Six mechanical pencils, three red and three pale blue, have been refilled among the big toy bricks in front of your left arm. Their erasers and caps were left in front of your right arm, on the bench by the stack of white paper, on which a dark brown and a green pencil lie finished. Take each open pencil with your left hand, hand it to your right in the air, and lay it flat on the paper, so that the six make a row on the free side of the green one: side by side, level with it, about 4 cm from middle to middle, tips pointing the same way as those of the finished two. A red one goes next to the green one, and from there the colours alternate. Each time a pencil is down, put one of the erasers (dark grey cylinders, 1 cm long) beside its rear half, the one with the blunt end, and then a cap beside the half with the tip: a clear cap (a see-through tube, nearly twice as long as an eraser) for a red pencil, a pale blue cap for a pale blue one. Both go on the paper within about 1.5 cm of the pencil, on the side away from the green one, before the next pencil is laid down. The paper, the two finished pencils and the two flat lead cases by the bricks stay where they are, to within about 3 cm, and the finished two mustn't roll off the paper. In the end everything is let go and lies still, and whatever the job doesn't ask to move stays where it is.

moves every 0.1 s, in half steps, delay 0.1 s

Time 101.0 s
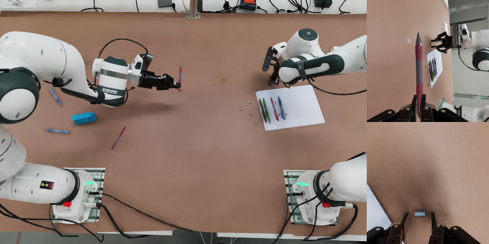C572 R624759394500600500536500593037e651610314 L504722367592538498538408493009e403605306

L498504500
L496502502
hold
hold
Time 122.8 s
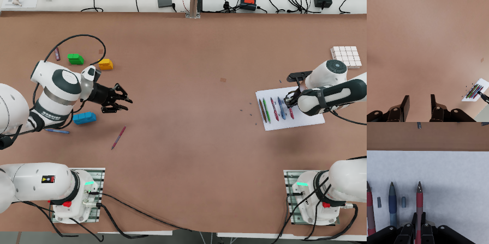C572 R642758357500600500599500512009e652597294 L449721344565576499559450564036e396590258

R502496498
R502496498
R502496498500500500514
R502496498500500500509
R500498500500500500509
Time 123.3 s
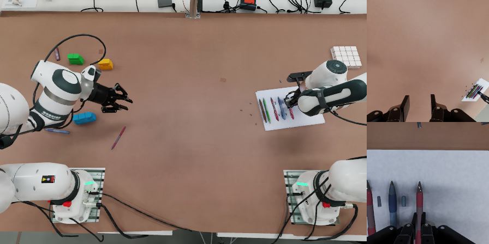C572 R642758357500600500599500512014e652597294 L449721344565576499559450564036e396590258

hold
hold
hold
hold
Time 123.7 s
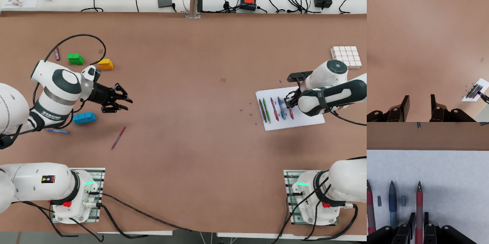C572 R642758357500600500599500512018e652597293 L449721344565576499559450564036e396590258

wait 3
R500480500500498500500 L482498494498498506500
R500460500500494500500 L466498492496494510500
R482452490500478500519 L438496486494488516500
R466450480500464500519 L416492481492484522500
R448462468500452500518 L400486477492480524500
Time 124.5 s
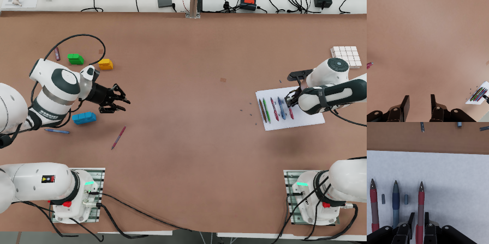C572 R641754357500600500598500517026e651595290 L445722344562579497561456566036e396590258

R438478460500448500500 L396482471492478526500
R432488455498446502500 L396478465494478526500
R428494455498444502500 L398478463494478526500
R426496459498444502500 L398480463496476526500
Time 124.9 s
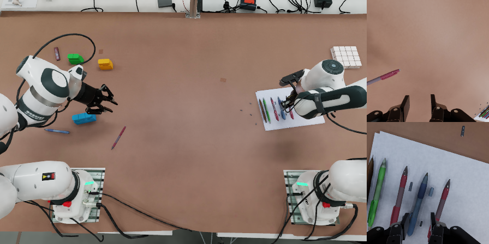C572 R633751352501600500591499542037e648593284 L430722342551586496560468573036e397591251

R424496461500444502500 L398482463496476526500
R424494461500444502500 L396484465496476528500
R424494461502444502500 L398484465496476528500
R424492463502444502500 L398484467498476528500
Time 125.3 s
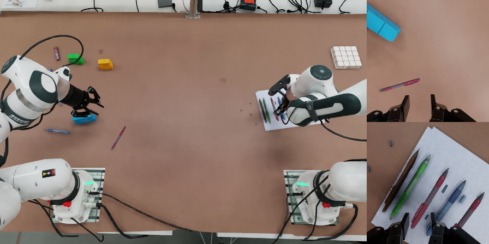C572 R622751346501600499576500565037e645592282 L416721338539592497556479580036e400593242

R424492463502444502500 L400484467498476528500
R424492465502444504500 L400486467500476528500e567540429
R424494465502444504500 L400486467500474528500e571542435
R424498465502444504500 L398488465500474530500
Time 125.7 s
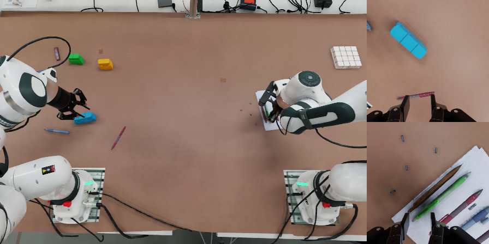C572 R612751340501600499554500584037e642592280 L401720335528596497550488586036e405596236

R424500467502444504500 L396488465500476532500
R440514476502448504500 L398488469502476532500
R454526484502452502500 L398490473502476530500
R470534492502466502500 L398498475502476530500
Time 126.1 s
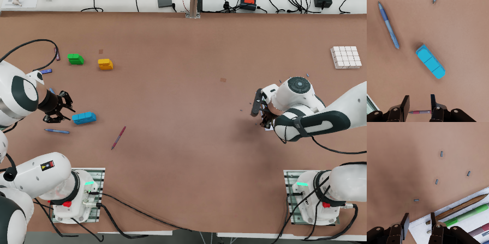C572 R603751335502600500530500595037e640592279 L387719332516599498542495591036e412599233

R478542496498480504500 L396506475504474532500
R480544498496494506500 L402522475504474526500
R480540500496498506500 L408536473504476520500
R478534502496500506500 L420554473502476512500
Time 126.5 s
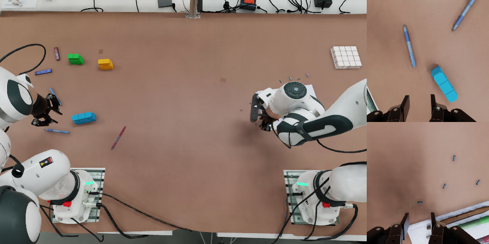C572 R603754334503600501519498598037e640593282 L373721329505600498531500595036e416600234

R476528506498500506500 L434570475498476508500
R474522508498500506500 L454586484494478504500e463458608
R474520510 L470598490490480500500
R476518508 L486602498490486498500
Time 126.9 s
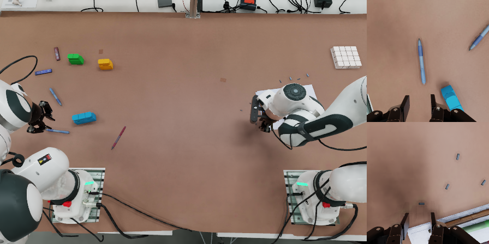C572 R603756333502600501519499598037e640594285 L363729325500600499521501598036e416597242

R476518510 L496598504492490496500
R476516508 L502582508496492496500
R476516508 L504568510498494496500
R476516508 L502554512
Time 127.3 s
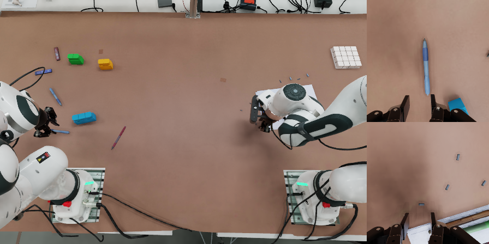C572 R602757333502600501519499598037e640594286 L361742324502600495517505598036e405592258

R476518508 L500542512
R480518506 L498532512
R486516504 L498526510
R492510502 L498524510
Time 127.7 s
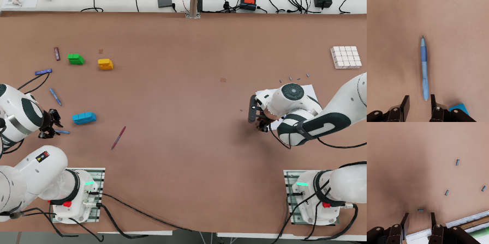C572 R600758334500600501519499598037e640595289 L362749324503600494517505598036e398591267

R498504502 L498522508
L498520508
R500500500 L500500500500500500500
R500500500500500500500 L500500500
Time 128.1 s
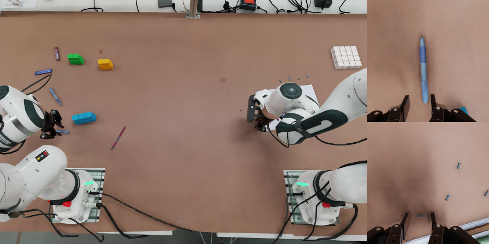C572 R599760335500600499520501598037e640597292 L362751324503600494517505598036e394591270

hold
hold
hold
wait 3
L498496500
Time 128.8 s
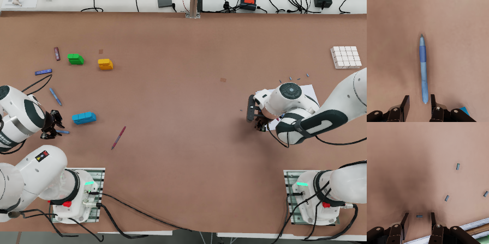C572 R599760335500600500520501598037e640597292 L362751324503600494517506598036e394591271

L498496500
hold
hold
hold
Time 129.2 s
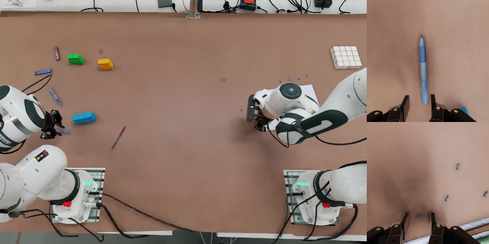C572 R599760335500600500520501598037e640597292 L362751324503600494517506598036e394591271

hold
hold
hold
hold
hold
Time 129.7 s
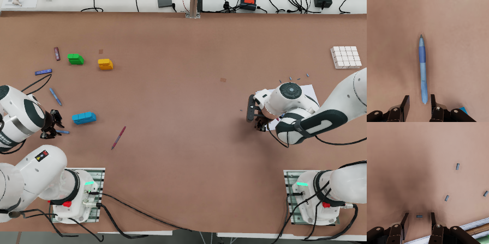C572 R599760335499600499520501598037e640597292 L362751324503600494517505598036e394591270

hold
hold
hold
hold
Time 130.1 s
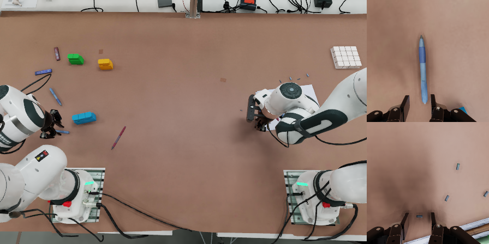C572 R599760335499600499520501598037e640597292 L362751325503600494517505598036e395591270

R502500498500500500463
R502500498500500500462
R502500498500500500464
R502496494498500498482
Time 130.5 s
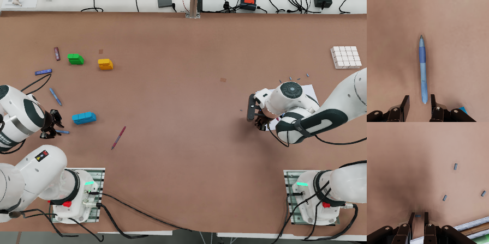C572 R599760336499600500520501598013e640597292 L362751324503600494517505598036e395591270

R500496494500500498491
R502496494500500498491
R502496494500500498491
R502496496
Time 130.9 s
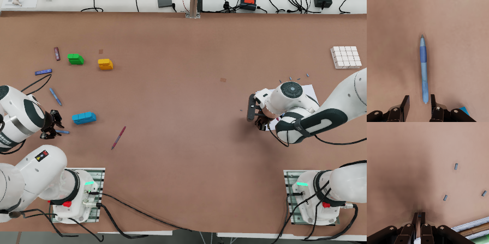C572 R599760335499600499520501598008e640597292 L362751324503600494517505598036e395591270

R502496496
R502496496
R502496496
R502476496 L500504504
R502454496502498498491 L500508504502498502500
R522440504502492498491 L500512506
R548426518508488496491 L500514506
R582436533510484494491 L500514504
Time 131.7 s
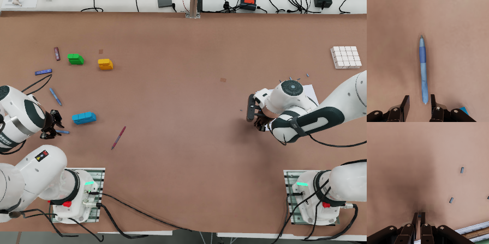C572 R598757333497600495519505598008e640595288 L362751324502600495517505598036e395591270

R602450537512484494491 L500514504
R608464537510484494491 L502514506
R608474537508484494491 L502514506
R606480539506486496491 L502516506
